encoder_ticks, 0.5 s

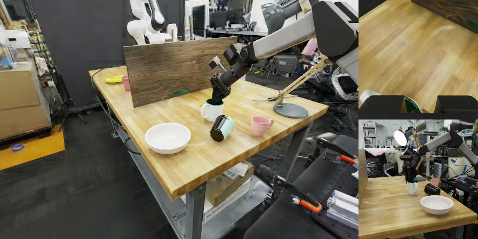R joints -9 141 113 -26 -30 -34, 577 -25 70, 58 42 -70, 58 -81 -1, 8. Camera 94 503 387, 71 -50 -50, -58 -81 -2
1947,3649,3330,1747,1703,1657,8

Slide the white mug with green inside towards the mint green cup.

1948,3648,3335,1731,1706,1661,0
